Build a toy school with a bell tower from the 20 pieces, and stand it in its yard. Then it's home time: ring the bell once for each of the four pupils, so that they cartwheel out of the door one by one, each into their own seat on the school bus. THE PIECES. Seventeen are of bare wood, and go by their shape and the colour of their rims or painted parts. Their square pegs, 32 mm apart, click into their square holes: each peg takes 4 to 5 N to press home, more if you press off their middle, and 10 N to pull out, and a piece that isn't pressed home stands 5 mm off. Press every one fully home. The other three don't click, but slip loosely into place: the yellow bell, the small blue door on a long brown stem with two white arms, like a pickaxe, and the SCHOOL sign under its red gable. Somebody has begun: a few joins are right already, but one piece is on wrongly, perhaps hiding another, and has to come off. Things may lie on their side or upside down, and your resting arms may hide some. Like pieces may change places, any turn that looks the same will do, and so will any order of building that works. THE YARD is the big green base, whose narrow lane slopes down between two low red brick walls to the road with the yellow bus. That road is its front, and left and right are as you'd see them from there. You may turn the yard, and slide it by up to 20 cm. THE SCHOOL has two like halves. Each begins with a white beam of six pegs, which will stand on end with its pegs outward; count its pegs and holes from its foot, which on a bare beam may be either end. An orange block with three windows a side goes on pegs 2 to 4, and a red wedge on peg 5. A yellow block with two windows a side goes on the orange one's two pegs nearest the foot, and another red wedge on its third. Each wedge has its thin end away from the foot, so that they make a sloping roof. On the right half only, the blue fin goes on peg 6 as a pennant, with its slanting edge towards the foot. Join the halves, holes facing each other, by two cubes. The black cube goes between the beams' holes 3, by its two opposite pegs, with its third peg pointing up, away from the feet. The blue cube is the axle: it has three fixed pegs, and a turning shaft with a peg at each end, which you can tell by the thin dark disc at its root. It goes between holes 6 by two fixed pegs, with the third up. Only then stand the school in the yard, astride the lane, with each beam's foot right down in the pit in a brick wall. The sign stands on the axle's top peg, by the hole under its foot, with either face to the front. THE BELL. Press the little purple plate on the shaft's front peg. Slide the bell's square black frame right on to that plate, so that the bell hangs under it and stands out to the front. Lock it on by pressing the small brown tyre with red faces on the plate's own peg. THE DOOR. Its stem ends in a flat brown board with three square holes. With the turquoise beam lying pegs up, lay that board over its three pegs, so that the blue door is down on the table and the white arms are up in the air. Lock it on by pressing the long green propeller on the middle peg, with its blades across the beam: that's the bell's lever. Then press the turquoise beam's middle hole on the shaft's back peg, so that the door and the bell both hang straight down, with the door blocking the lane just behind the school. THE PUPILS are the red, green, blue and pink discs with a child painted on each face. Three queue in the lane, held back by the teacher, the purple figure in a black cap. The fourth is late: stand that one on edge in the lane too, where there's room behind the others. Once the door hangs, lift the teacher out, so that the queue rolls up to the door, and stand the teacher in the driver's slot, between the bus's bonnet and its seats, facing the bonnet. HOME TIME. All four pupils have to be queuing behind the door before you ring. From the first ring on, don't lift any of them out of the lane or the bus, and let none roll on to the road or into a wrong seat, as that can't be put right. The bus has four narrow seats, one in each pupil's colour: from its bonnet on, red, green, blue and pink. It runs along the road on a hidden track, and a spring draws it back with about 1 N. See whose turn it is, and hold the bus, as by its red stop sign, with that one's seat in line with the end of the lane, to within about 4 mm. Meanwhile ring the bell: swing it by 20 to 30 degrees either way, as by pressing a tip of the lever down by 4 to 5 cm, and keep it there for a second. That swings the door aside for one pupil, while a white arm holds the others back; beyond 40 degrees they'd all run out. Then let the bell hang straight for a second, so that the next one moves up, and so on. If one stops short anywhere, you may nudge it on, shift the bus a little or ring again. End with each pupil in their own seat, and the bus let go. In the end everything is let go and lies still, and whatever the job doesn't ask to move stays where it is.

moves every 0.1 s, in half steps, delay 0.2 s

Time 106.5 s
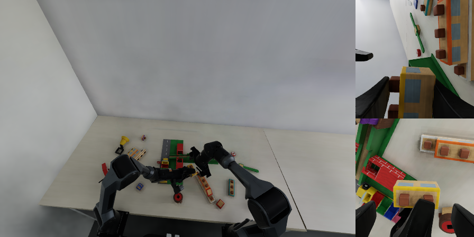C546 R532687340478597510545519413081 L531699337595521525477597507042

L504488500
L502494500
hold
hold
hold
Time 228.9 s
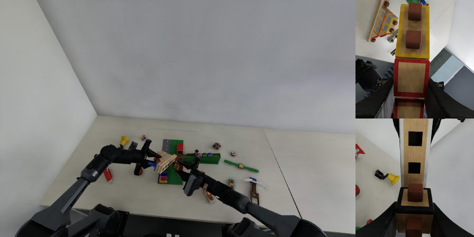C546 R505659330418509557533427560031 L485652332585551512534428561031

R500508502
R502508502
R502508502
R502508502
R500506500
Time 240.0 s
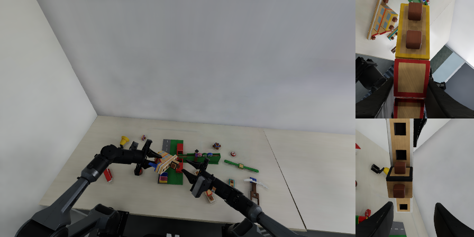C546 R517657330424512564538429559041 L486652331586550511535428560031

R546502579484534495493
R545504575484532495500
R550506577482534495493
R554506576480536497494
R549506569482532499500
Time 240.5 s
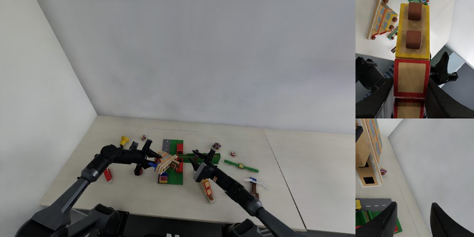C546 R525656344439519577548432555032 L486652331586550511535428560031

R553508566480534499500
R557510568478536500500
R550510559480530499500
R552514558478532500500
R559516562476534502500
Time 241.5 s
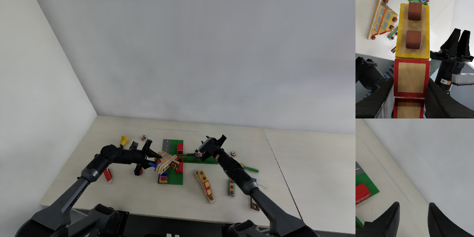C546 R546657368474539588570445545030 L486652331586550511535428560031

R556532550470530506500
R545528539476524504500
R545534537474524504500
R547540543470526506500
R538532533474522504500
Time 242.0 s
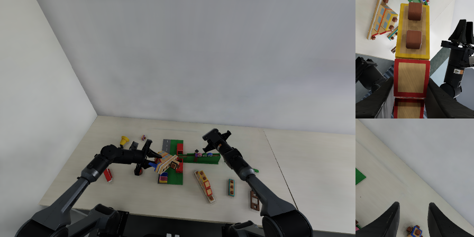C546 R555662376488551585580454539030 L486652331586550511535428560031

R538540531472522506500
R543548537469526508500
R534540528474520508500
R536548528471522508500
R538556531469524510500
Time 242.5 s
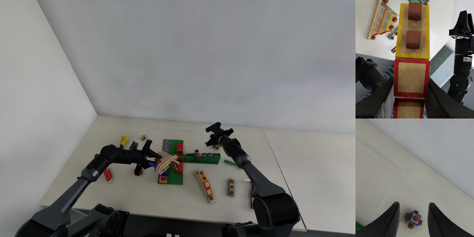C546 R564669384499565576588464532030 L486652331586550511535428560031

R530546524474518508500
R532554522471520510500
R532562524467520512500
R525552520473516510500
R525560516471518512500
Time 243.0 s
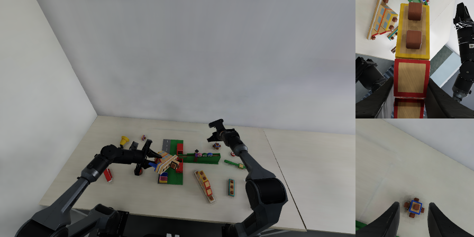C546 R571678391505577563594474524030 L486652331586550511535428560031

R527568516467518512500
R523556512473516510500
R523564508471516512500
R523572508467518516500
R519562507471514514500
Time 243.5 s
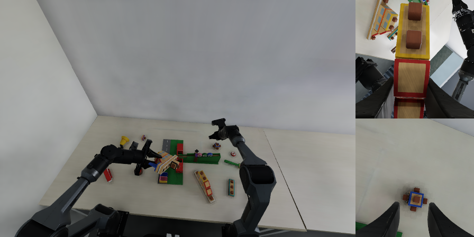C546 R577689395506587548597484516030 L486652331586550511535428560031

R516562501473514514500
R512558499475510512500
R510556501479510512500
R508550499481508511500
R502532496485506509500
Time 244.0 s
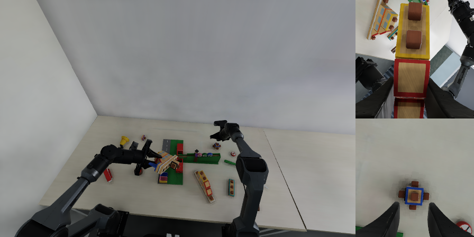C546 R581701397502594533600495508030 L486652331586550511535428560031

R498526496488502507500
R496524498492500505500
R496524498494500502500
R496524498494500502500
R496522502
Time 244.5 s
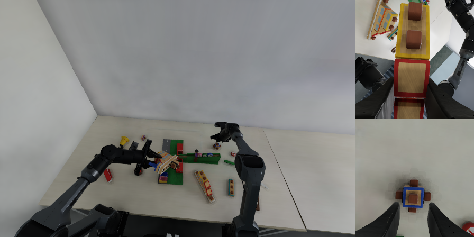C546 R582707397500596528600499505030 L486652331586550511535428560031

R496522504
R496520506
R496514504
R496508504
R496506502
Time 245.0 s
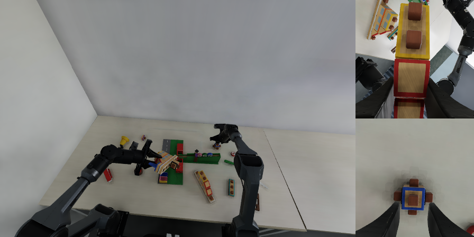C546 R582711397500596526600499505030 L486652331586550511535428560031

R496506500
R496506500
R496506500
R498504500
hold
hold
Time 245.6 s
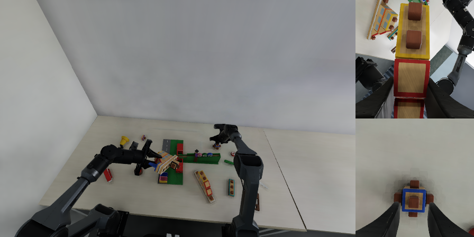C546 R582712397499597526600499505029 L486652331586550511535428560031

hold
hold
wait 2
R500514500496502500500
R498522502
R498528502
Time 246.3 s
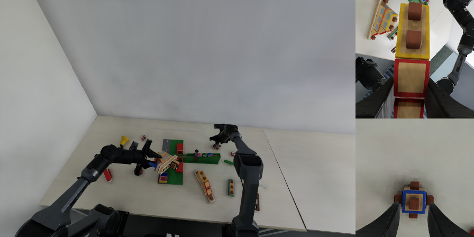C546 R582712398499596527600500505029 L486652331586550511535428560031

R498520500
R498514504
R498512506
R499512508
R499514510
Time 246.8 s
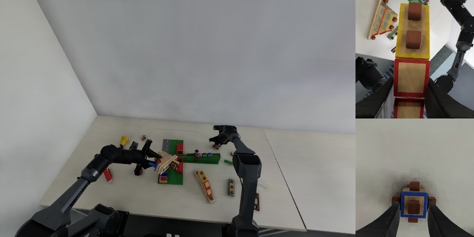C546 R582716398499597524600500505029 L486652331586550511535428560031

R499514510
R497510510
R497504510504500500471
R497500508504500500471
R499500508504500500485
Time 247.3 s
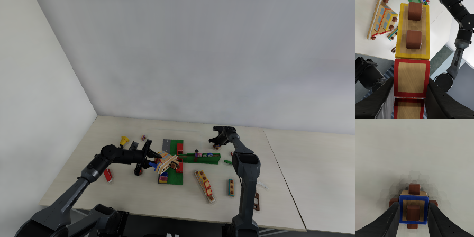C546 R582719398499597523600500505015 L486652331586550511535428560031

R498500506502500500488
R498500506502500500488
R496500506502500500488
R498500504
hold
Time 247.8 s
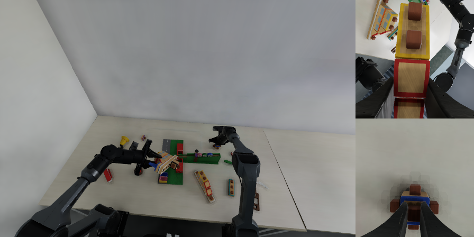C546 R582719399499597524600500505013 L486652331586550511535428560031

hold
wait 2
R498478498 L509500517498494498490
R498456498 L519498535496486494490
R486432497504506504490 L528500550493476492490
R475414494507512508490 L530500562493470490490
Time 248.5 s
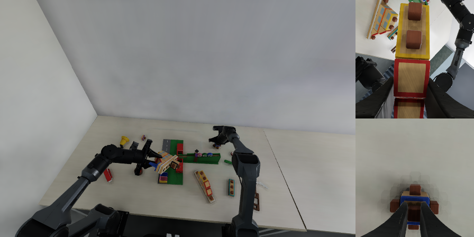C546 R582718400499597525600500505013 L487652332586550511534429561031

R473420494509512507490 L526500554495472492490
R461426489511516511490 L524502554495470490490
R451430485513520515490 L526504556493466490490
R455442485513518515490 L521504549493470492490
R451440485515520519490 L521508549493468492490
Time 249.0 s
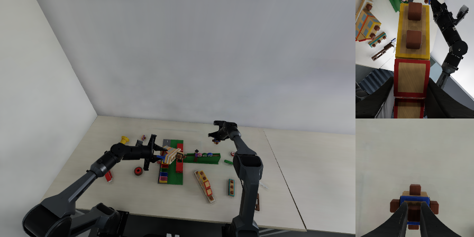C546 R576703400497595532600505495013 L493653342585546525517431570031

R447434484520524521490 L522508551493464490490
R459446485515520517490 L517506543495470492490
R457442483517522519490 L515510545493466492490
R450438479518522523490 L515514545493464492490
R463452481513518519490 L511508535496470494490
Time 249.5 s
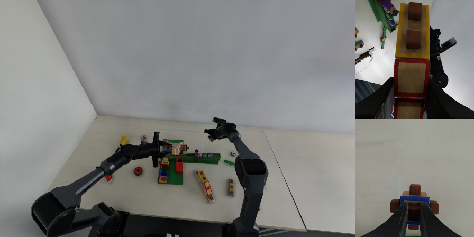C546 R567692397492590544597517483013 L498656351581544539498435576031

R460446479516518523490 L509510535498468494490
R456442471516520525490 L509512537495464492490
R468456476511516519490 L504508530498470494490
R464450474514518523490 L502512530498466494490
R458446467516520527490 L502516530498462494490
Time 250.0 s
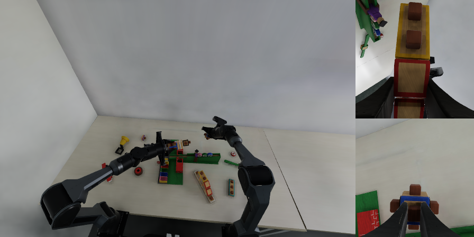C546 R558682393486583554590534472013 L501660357573543554478441577031

R453440455516524533490 L502522530498456494490
R450436449517524537490 L500524530500454494490
R450444443517522535490 L498522526502452496490
R451450437515520535490 L496520522504452496490
R467468456510514523490 L493508517506466498490
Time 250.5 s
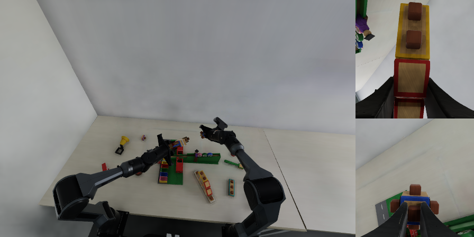C546 R549672385479573565575555464013 L503667362557544570456445571031

R473484462507508512490 L495510514508466499490
R473498460 L501514512510464501490
R484500469 L517528511512458503490
R493498482 L527540512514456503490
R502494494 L535540516514466505490
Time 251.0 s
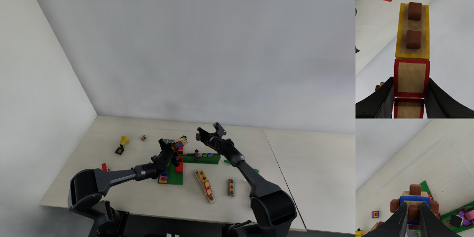C546 R541669376476568569566564461013 L505673364536543583438445556031

R504494496 L535532518512478505490
R504494496 L531522516510488505490
R504496496 L525512514510492505490
R504496496 L517504511510494503490
L513500509510496503490
